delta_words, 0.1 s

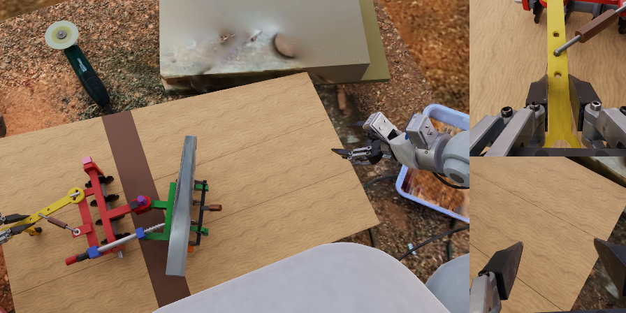R 247 939 360, -58 71 40, 56 0 83, 69. L -472 997 179, 62 70 36, 50 0 -87, 18. Camera 1213, 0 95 32, 100 0 0

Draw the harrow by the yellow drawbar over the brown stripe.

R right 0 tipaway 0 open 1 L left 3 down 1 near 2 tipaway 0 close 18
